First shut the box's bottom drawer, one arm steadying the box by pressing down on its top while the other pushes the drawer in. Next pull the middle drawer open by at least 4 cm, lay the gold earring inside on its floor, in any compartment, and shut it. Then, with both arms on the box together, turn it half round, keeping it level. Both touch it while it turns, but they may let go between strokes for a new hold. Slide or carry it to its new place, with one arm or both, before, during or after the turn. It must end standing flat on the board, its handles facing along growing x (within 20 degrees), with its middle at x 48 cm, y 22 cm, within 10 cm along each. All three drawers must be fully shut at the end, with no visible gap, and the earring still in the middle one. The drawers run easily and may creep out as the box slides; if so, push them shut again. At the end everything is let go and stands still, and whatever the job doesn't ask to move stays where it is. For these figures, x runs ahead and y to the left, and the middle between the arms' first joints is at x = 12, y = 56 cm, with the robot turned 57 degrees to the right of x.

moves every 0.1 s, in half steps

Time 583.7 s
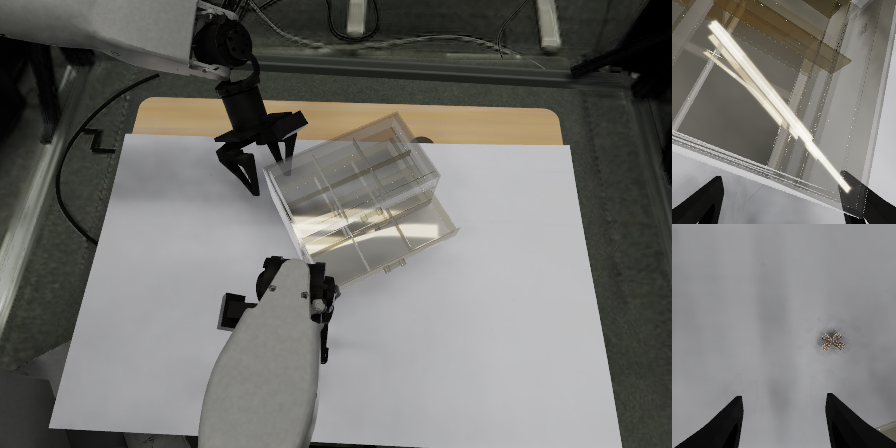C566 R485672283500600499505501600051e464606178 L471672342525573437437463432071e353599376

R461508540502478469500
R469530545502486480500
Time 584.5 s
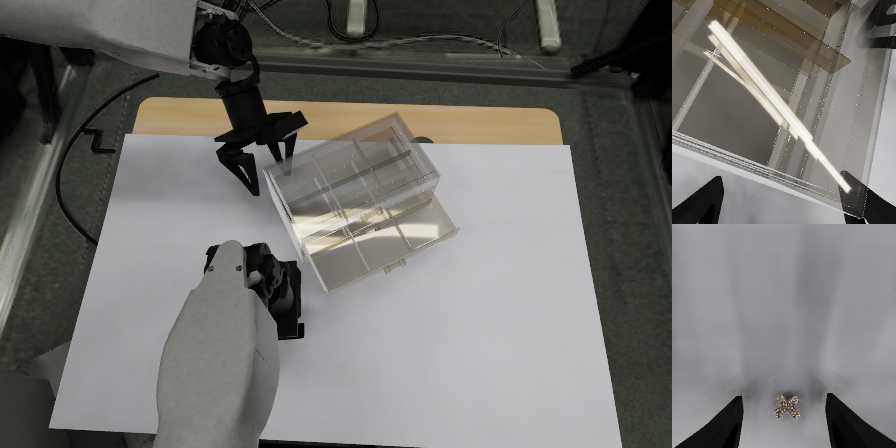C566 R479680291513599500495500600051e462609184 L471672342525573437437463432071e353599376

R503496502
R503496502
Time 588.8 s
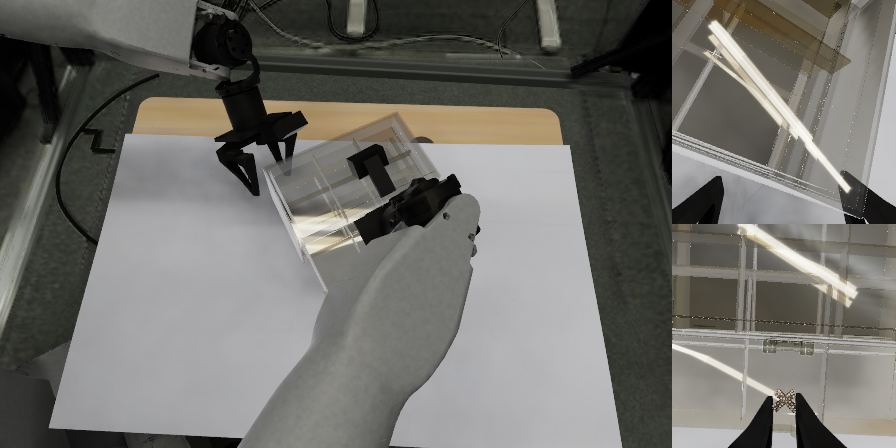C566 R514658317483592535588498548014e466606205 L471672342525573437437463432071e353599376

R498564511503512506490
R491556507
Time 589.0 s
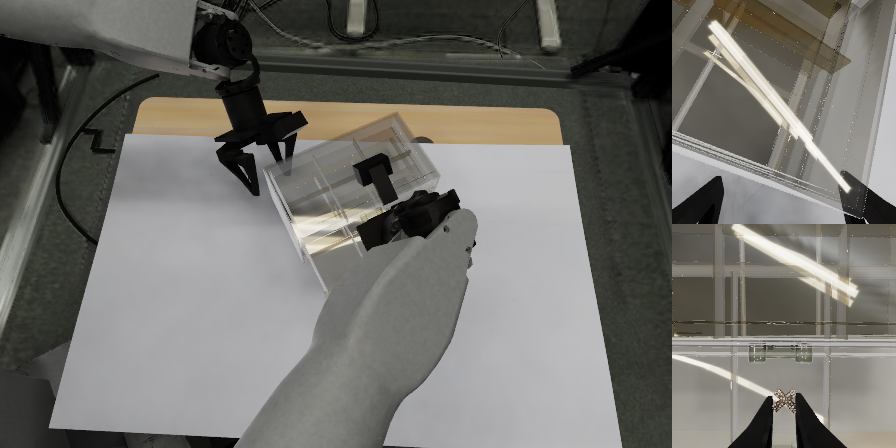C566 R514664318482592536589499545014e464608207 L471672342525573437437463432071e353599376

R491540507
R495526504
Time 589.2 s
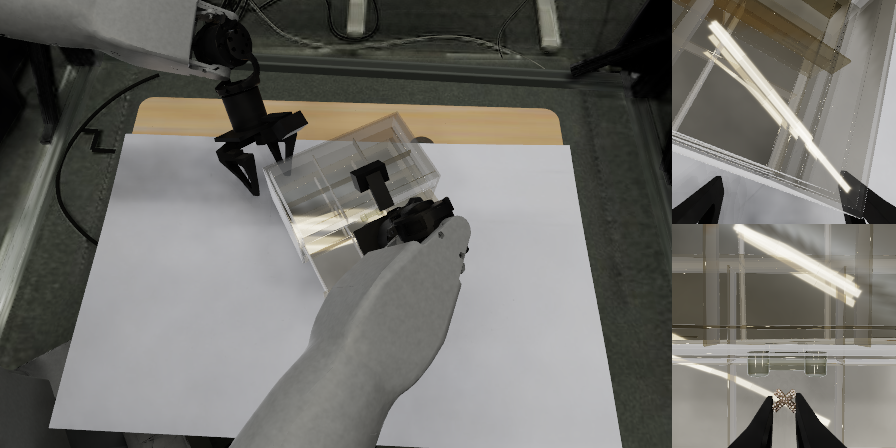C566 R513668318482591536589500545014e463609208 L471672342525573437437463432071e353599376

R498518503
R498510503
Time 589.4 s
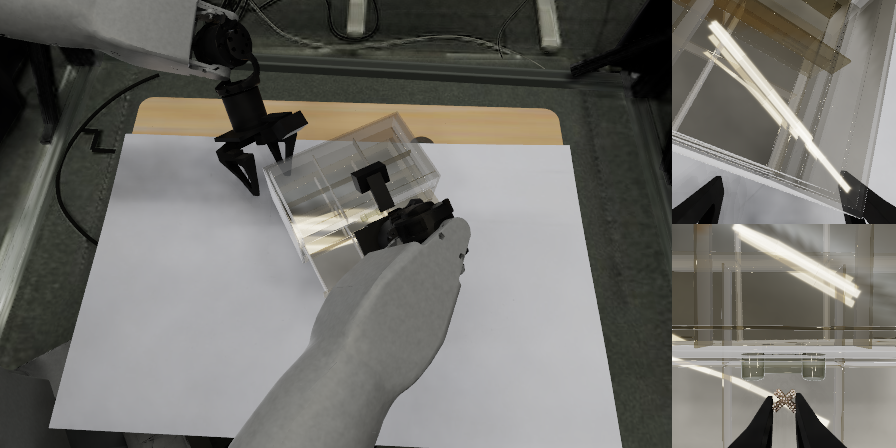C566 R513669318482591536589500545014e463609208 L471672342525573437437463432071e353599376

R498506503
R498504503
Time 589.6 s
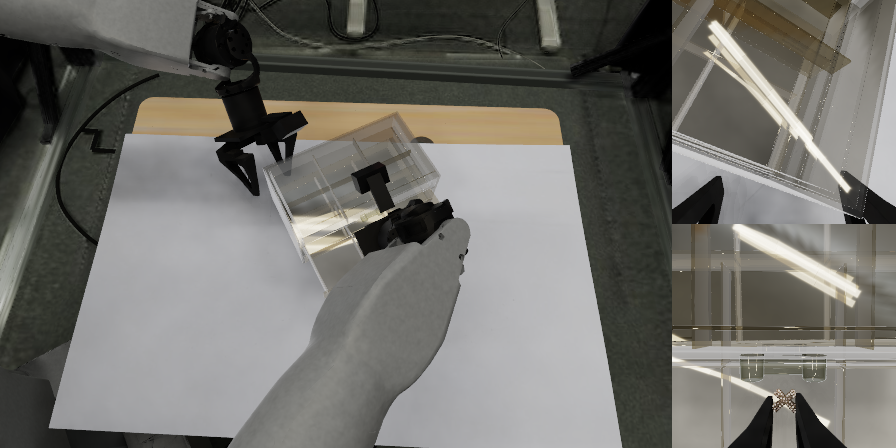C566 R513669318482591536589500545014e463609208 L471672342525573437437463432071e353599376

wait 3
R499500502500500500514
R499498502500500500513
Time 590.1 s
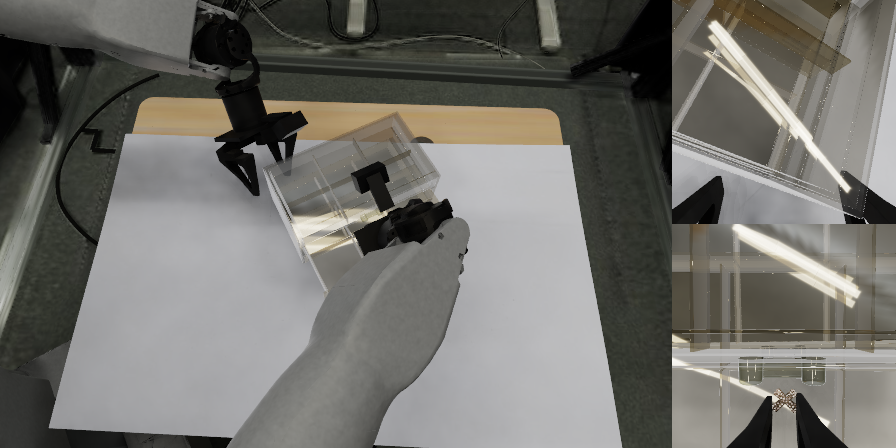C566 R513669318482591537589500545020e463609209 L471672342525573437437463432071e353599376

R501478498500500500511
R499456497
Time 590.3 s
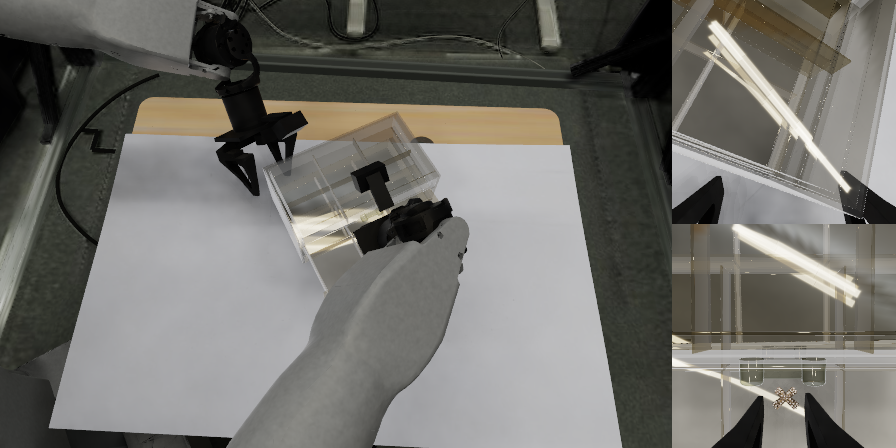C566 R512668318482591536589500545025e463609208 L471672342525573437437463432071e353599376

R513434489504496498500
R530420480506492494500
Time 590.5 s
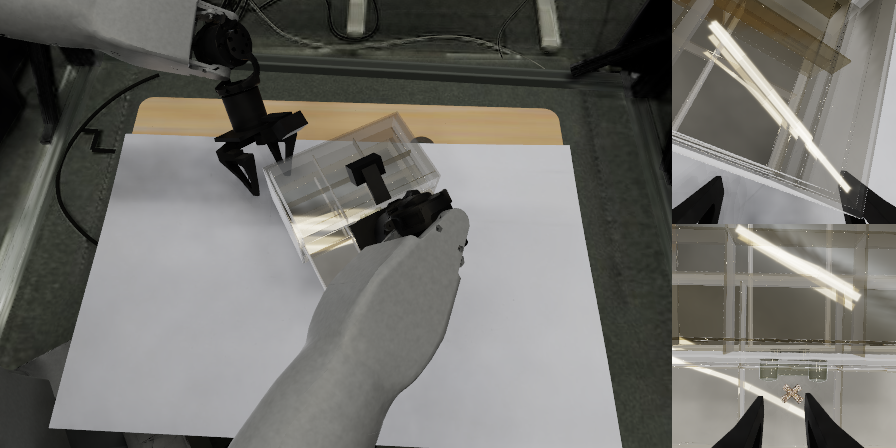C566 R511664319481591537589500547025e464608207 L471672342525573437437463432071e353599376

R563448456512484488500
R587478439516476484500
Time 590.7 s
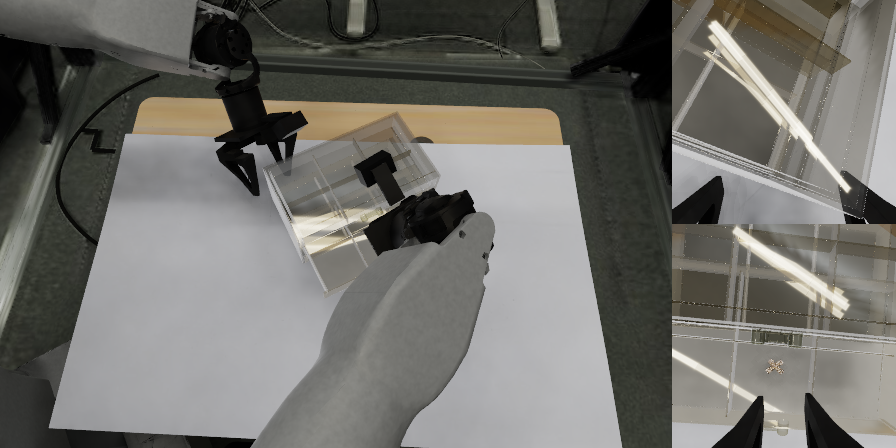C566 R518656315482589541583492555025e467605203 L471672342525573437437463432071e353599376

R579502437513482486500
R562508446509488489500
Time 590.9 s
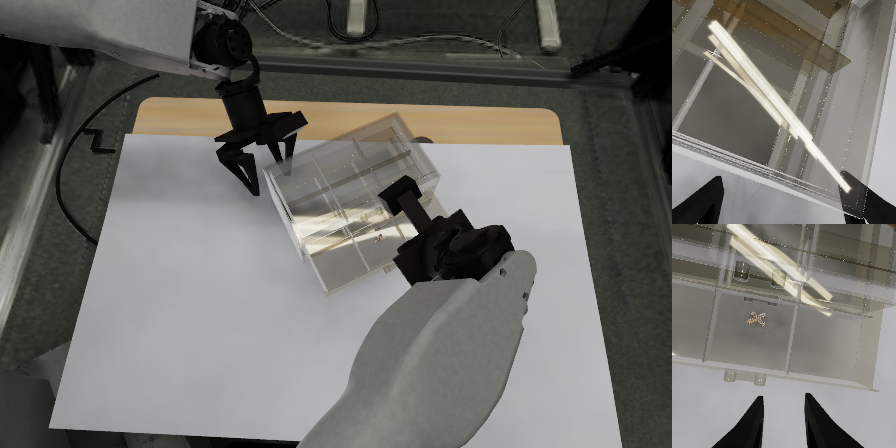C566 R526657308484589544580486559025e468604199 L471672342525573437437463432071e353599376

R530502473504492493500
R507500495
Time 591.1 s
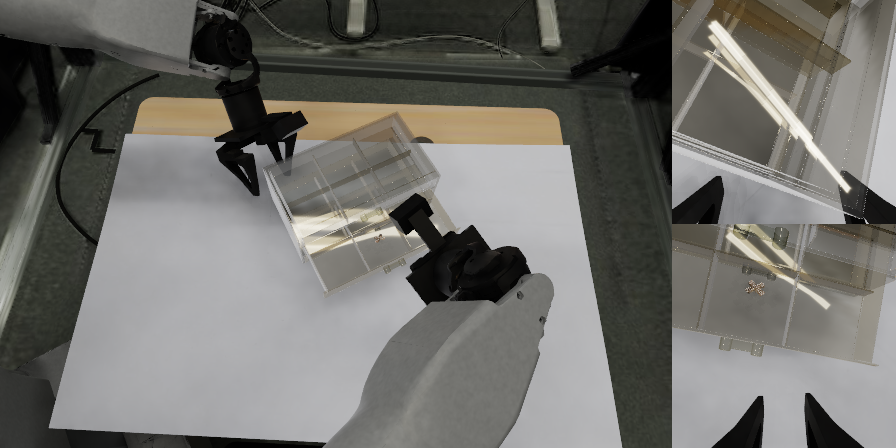C566 R529658305484589544578484560025e469603198 L471672342525573437437463432071e353599376

R500496504
R500496504
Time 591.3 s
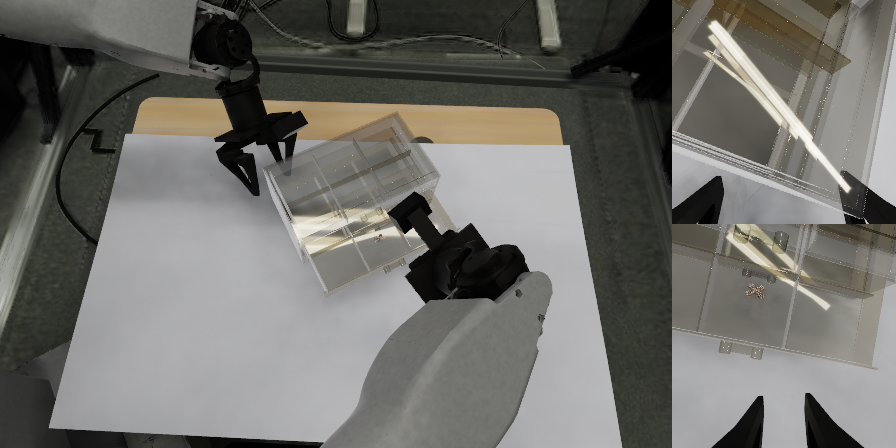C566 R529658306484588544578484560025e468603198 L471672342525573437437463432071e353599376

R499496502
hold
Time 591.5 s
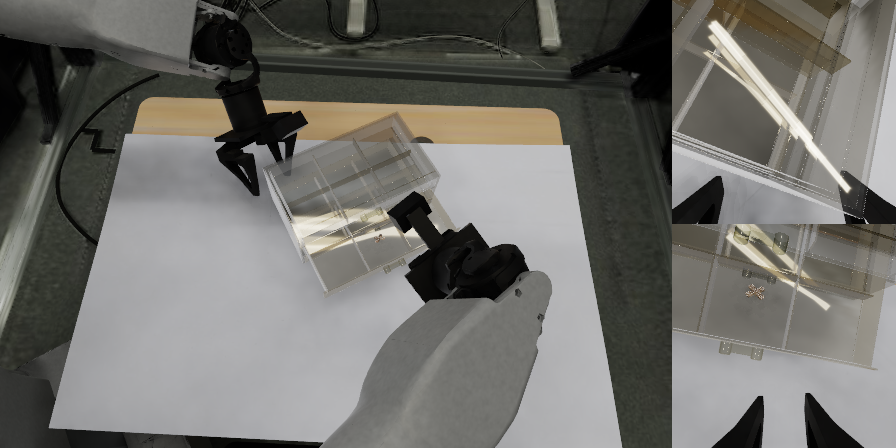C566 R528658306484588544578484561025e468603198 L471672342525573437437463432071e353599376

hold
hold
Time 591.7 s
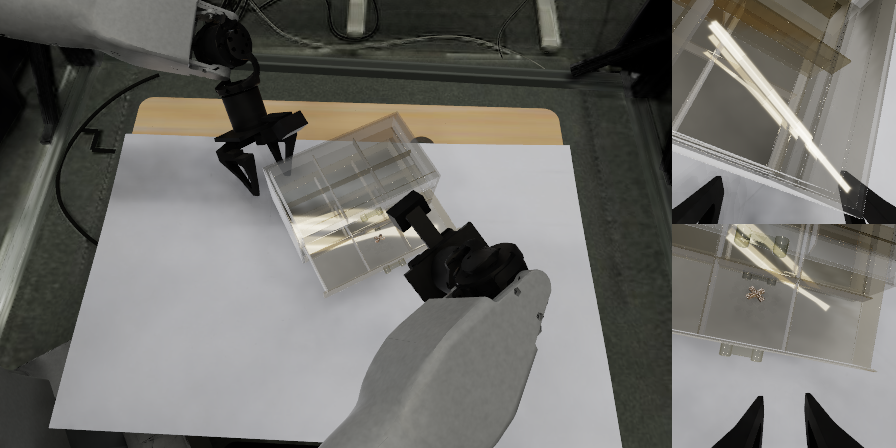C566 R528658306484588544578484561025e468603198 L471672342525573437437463432071e353599376

hold
R525510512505494496540
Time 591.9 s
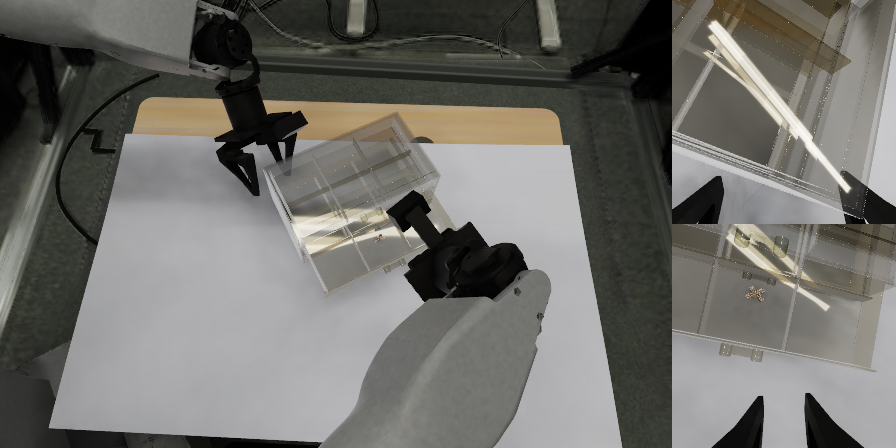C566 R529658306484588545577483561033e469603199 L471672342525573437437463432071e353599376

R549522524511488490540
R573530538512484484532
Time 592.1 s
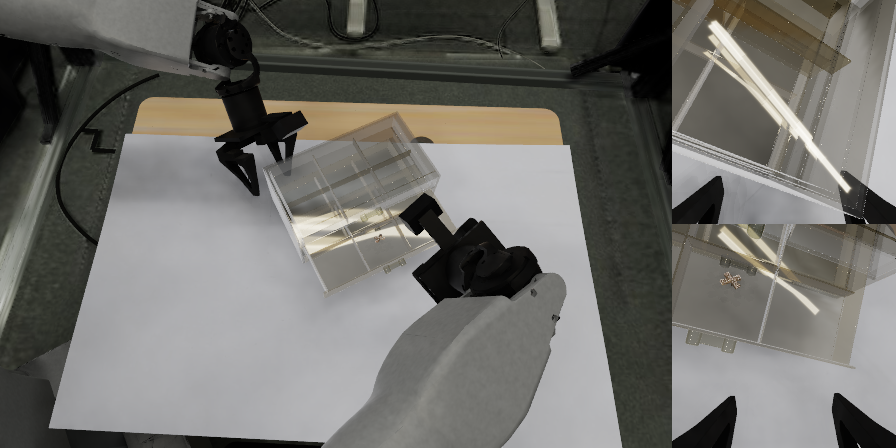C566 R535661308486587548573476564063e469602204 L471672342525573437437463432071e353599376

R577534547514478480513
R550528557511484485505
